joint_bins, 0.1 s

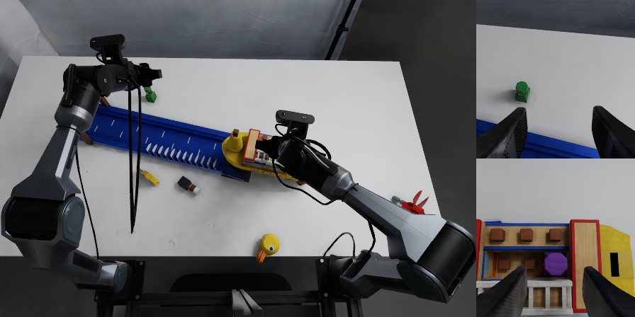R joints 60 89 -63 -31 58 69, 303 -145 176, 48 -12 -87, -23 -97 1, 42. L joints -8 100 -91 -7 44 -4, 484 238 238, 66 -14 -74, -3 -99 16, 50. Camera -6 2 851, 38 -2 -92, -1 -100 2

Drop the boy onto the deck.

129 127 127 128 130 128 111 130 135 125 127 126 136 125
